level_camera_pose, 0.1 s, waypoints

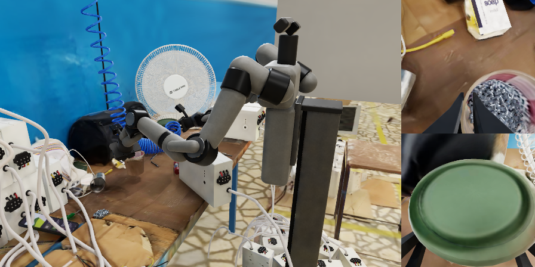R -152 559 1607, -87 40 29, 31 1 95, 86. L -304 532 1165, -24 80 55, 83 -13 54, 9. Camera 633, 0 34 94, 100 0 0
R462640652413540529531501595086 L424633541476580555583487554009

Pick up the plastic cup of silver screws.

R473641649414541530533500594080 L422618542473579556583490554000
